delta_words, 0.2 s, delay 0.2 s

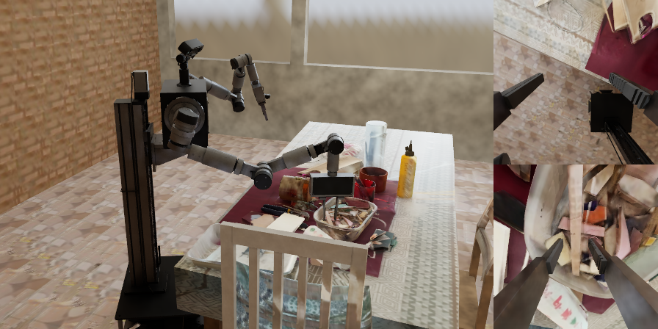R 317 825 1672, 0 100 0, 100 0 3, 36. L 95 622 2444, 29 96 5, 8 3 -100, 92. Base. Head -23 40. Camera 884, 0 34 94, 100 0 0

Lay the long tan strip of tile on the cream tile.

R right 1 down 5 close 1 L right 0 B500500500 E500500
